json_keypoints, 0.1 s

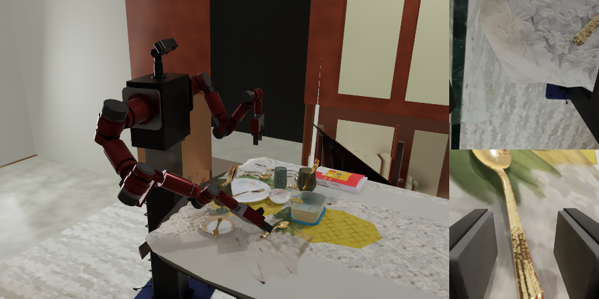R 631 -336 28, 72 31 -62, 61 -72 34, 33. L 381 434 120, 2 -1 -100, 3 -100 1, 78. Camera 937 -1680 859, -32 88 -34, 94 34 0
{"right": {"points": [545.3, -373.3, 102.9, 615.2, -316.6, 19.1, 647.6, -354.6, 37.2]}, "left": {"points": [378.2, 435.2, 239.6, 382.2, 385.5, 119.9, 379.7, 483.4, 119.3]}}

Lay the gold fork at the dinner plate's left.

{"right": {"points": [545.1, -374.1, 113.3, 611.0, -312.8, 27.2, 651.5, -360.2, 50.1]}}
